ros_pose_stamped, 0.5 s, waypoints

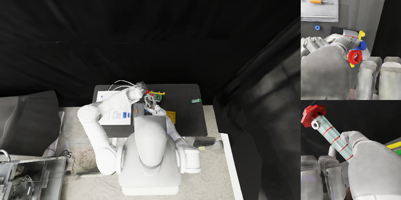R 522 13 195, 93 10 36, 3 -98 20, 21, tips -39 -81 196, -38 -109 196, -19 -77 100, 0 -79 94, 19 -84 81. L 527 78 293, 32 33 -89, 76 -64 4, 12, tips -38 88 192, -38 107 194, -17 76 101, 2 78 95, 22 81 85. Camera 48 -4 1268, 37 0 -93, -1 -100 -1
right_pose: {position: {x: 0.5222, y: 0.0127, z: 0.1945}, orientation: {x: 0.558, y: 0.090, z: 0.824, w: 0.045}}
right_gripper: {position: 0.0209}
right_thumb: {thumb_x: -0.0389, thumb_y: -0.0810, thumb_z: 0.1960}
right_index: {index_x: -0.0378, index_y: -0.1089, index_z: 0.1958}
right_middle: {middle_x: -0.0189, middle_y: -0.0767, middle_z: 0.0998}
right_ring: {ring_x: -0.0002, ring_y: -0.0790, ring_z: 0.0939}
right_little: {little_x: 0.0193, little_y: -0.0842, little_z: 0.0813}
left_pose: {position: {x: 0.5267, y: 0.0780, z: 0.2928}, orientation: {x: -0.879, y: -0.415, z: -0.222, w: 0.080}}
left_gripper: {position: 0.0125}
left_thumb: {thumb_x: -0.0384, thumb_y: 0.0879, thumb_z: 0.1917}
left_index: {index_x: -0.0383, index_y: 0.1074, index_z: 0.1935}
left_middle: {middle_x: -0.0165, middle_y: 0.0762, middle_z: 0.1013}
left_ring: {ring_x: 0.0019, ring_y: 0.0781, ring_z: 0.0948}
left_little: {little_x: 0.0216, little_y: 0.0809, little_z: 0.0849}

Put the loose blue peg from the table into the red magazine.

right_pose: {position: {x: 0.5221, y: 0.0128, z: 0.1945}, orientation: {x: 0.558, y: 0.089, z: 0.824, w: 0.044}}
right_gripper: {position: 0.0000}
right_thumb: {thumb_x: -0.0390, thumb_y: -0.0807, thumb_z: 0.1962}
right_index: {index_x: -0.0377, index_y: -0.1087, index_z: 0.1957}
left_pose: {position: {x: 0.5570, y: 0.0451, z: 0.3457}, orientation: {x: -0.856, y: -0.325, z: -0.377, w: 0.138}}
left_gripper: {position: 0.0000}
